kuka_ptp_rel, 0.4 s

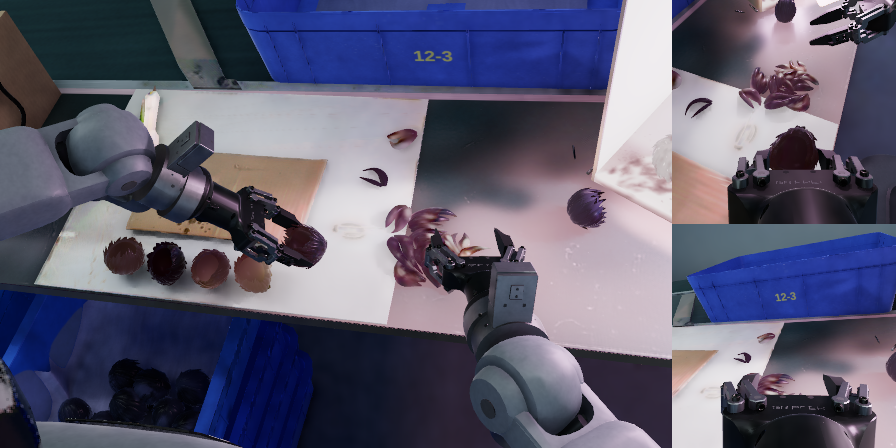R joints -75 52 -1 118 48 -17 30, 490 -132 103, 87 23 -42, 16 -97 -20, 76. L joints -7 -34 68 -96 -55 30 34, 468 86 93, 10 -59 -80, -96 -28 8, 56. Camera -5 -186 858, 54 25 -81, 15 -97 -20

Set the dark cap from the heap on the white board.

R: PTP_REL {A1 3.50, A2 16.20, A3 8.67, A4 -2.77, A5 10.91, A6 -4.76, A7 24.26}
R: GRIP(74.4)
L: PTP_REL {A1 -1.85, A2 -0.88, A3 7.41, A4 -3.48, A5 11.26, A6 -3.72, A7 -5.11}
L: GRIP(16.0)
